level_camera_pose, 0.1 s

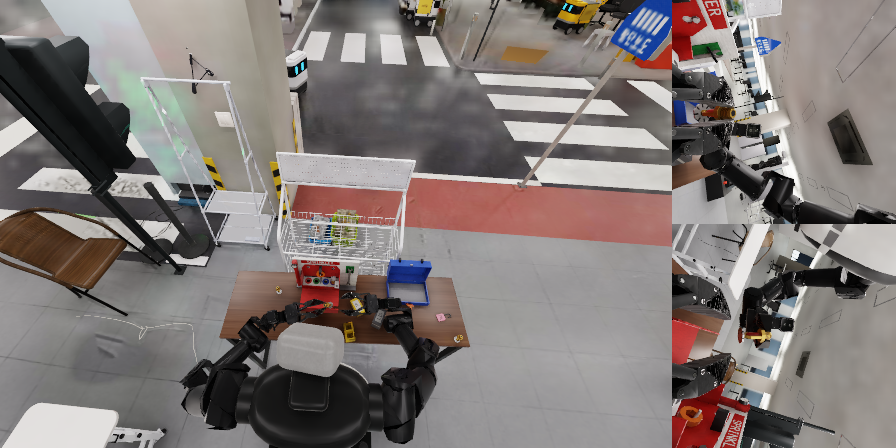R 38 1123 427, -98 -19 -10, -3 -35 94, 44. L -40 1074 403, 95 -26 17, 24 25 -94, 15. Camera 1357, 1 79 62, 100 -1 0
R510781357402481490497465594044 L490769351595474517524525406015

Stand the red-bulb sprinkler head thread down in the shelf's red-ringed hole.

R509782356403480490497464593046 L490769351595474517524525406000
